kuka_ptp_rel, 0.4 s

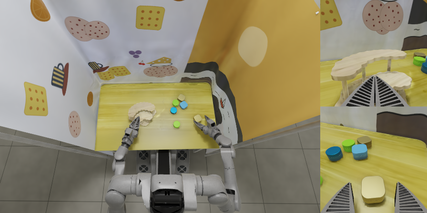R joints -104 -28 22 -131 16 -48 32, 455 -292 62, 70 32 -64, 42 -91 0, 95. L joints 114 7 -10 -123 -7 4 -23, 449 209 90, 91 -30 -27, -31 -95 1, 0. Camera 71 33 1398, 34 0 -94, 1 -100 0

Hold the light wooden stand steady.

R: PTP_REL {A1 0.60, A2 -0.56, A3 -0.65, A4 0.80, A5 -0.22, A6 0.24, A7 0.11}
R: GRIP(94.1)
L: PTP_REL {A1 -0.78, A2 0.25, A3 0.10, A4 1.35, A5 -0.13, A6 -0.79, A7 -0.39}
